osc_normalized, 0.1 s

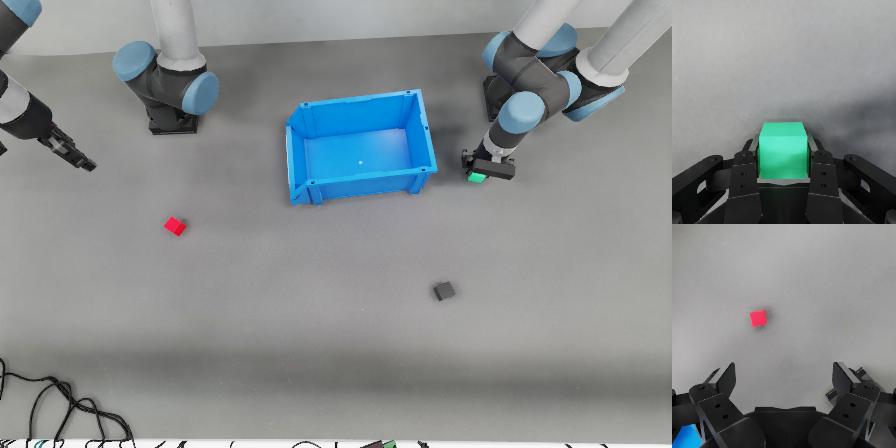R 331 -521 341, 2 1 -100, -67 -74 -2, 85. L 248 390 28, 0 0 -100, -26 -97 0, 34. Camera 698 39 961, -31 -5 -95, 1 100 -6

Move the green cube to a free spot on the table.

[0.000, 0.000, 0.000, 0.000, 0.000, 0.000, -1.00, -0.001, 0.000, 0.008, 0.000, 0.000, 0.000, 1.00]
